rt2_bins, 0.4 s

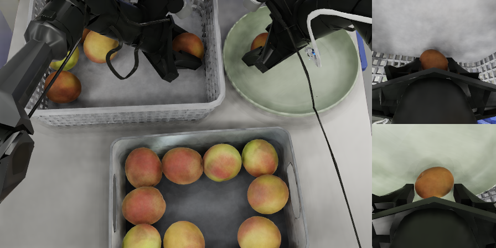R 516 -106 39, 30 44 -84, -82 57 1, 60. L 513 15 26, 17 -67 -73, 96 28 -2, 41. Camera 3 1 726, 47 2 -88, 1 -100 -2

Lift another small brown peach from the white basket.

0 124 125 140 128 130 128 73 127 130 133 128 128 128 144
